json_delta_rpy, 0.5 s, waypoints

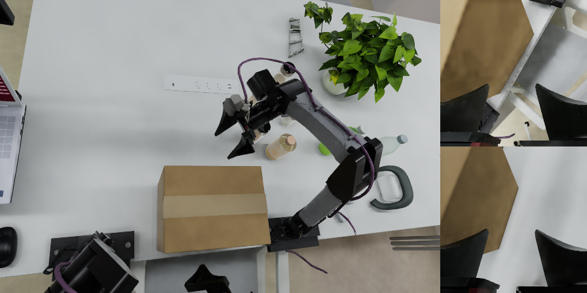R 252 -45 171, -37 80 -48, 92 26 -29, 85. L -105 25 164, 61 -51 -61, -79 -47 -39, 86. Camera 2 196 852, 32 -30 -90, -10 -95 28

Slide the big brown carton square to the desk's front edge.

{"right": {"position": {"x": -1.2, "y": -0.7, "z": 1.3}, "rotation": {"roll": 0.0, "pitch": 0.3, "yaw": -0.3}, "grip": 0.99}, "left": {"position": {"x": 2.5, "y": -0.7, "z": 0.9}, "rotation": {"roll": -0.8, "pitch": -0.9, "yaw": 0.0}, "grip": 1.00}}
